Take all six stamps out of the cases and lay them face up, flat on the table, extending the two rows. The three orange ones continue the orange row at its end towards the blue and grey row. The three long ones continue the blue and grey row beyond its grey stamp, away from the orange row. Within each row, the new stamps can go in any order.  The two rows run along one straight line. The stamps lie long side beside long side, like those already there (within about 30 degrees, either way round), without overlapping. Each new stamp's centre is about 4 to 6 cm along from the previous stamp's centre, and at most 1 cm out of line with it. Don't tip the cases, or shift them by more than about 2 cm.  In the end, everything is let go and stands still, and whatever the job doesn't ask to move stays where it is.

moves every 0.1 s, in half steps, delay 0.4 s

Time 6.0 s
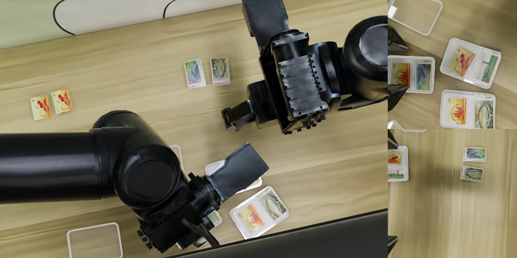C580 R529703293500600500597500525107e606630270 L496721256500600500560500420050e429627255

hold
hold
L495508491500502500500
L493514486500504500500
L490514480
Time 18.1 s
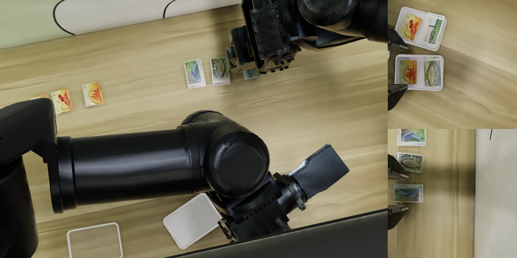C580 R524719319499600506598500520038e589621286 L521719256500600500556500417049e451636254

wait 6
L497512499
L497524499
L498524496
L501520497
L501512497
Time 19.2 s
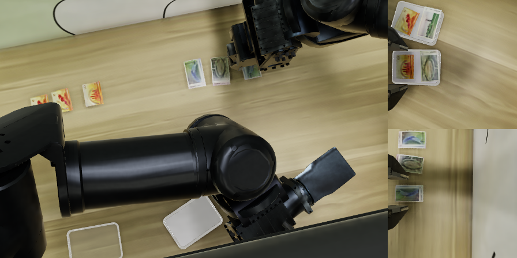C580 R524717320498600507598500520038e589620287 L523720255500600500556500417049e453637254

L501506497
L502502499498502501480
L500498500498502501480e502508490
L497498499500500500486e498510488
L498500496499498498493
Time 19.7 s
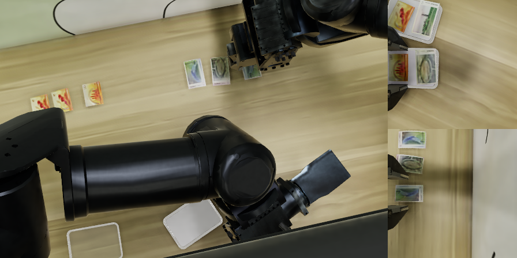C580 R524717320498600507598500520038e589620287 L522725255500600500556500417049e454638253

L498492496
L496482497
L491458509
L485440519
L490460521
